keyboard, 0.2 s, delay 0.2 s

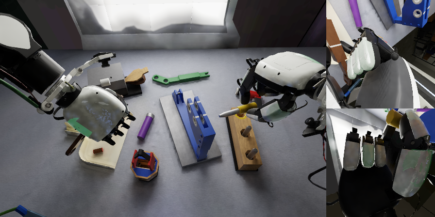R 173 365 251, -79 60 -10, 22 13 -97, 14, tips 47 91 67, 47 52 70, 23 73 8, 36 71 -7, 49 71 -22. L -164 400 257, -32 93 19, 80 37 -47, 16, tips 29 -94 74, 28 -50 77, 18 -73 13, 35 -70 1, 50 -70 -13. Camera 500, -3 82 57, 100 4 0

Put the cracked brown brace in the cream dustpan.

R> x14 L> a3 f9 s1 i3 e7 j3 x16
